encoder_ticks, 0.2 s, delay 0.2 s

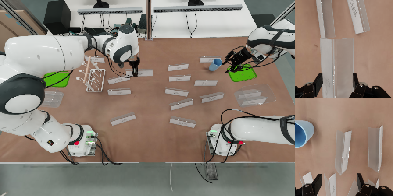R joints -2 -8 -9 -138 19 122 63, 449 -548 216, -4 30 -95, -100 -9 1, 69. L joints -39 12 -6 -113 -1 127 -134, 427 106 207, -1 -3 -100, 100 -1 -1, 61. Camera -53 22 936, 35 1 -94, -1 -100 -1
2022,1954,1942,483,2264,3441,2760,69,1600,2190,1980,757,2041,3491,528,61

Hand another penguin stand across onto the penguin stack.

2069,1956,2003,497,2290,3468,2876,70,1583,2304,1985,929,2076,3422,501,20
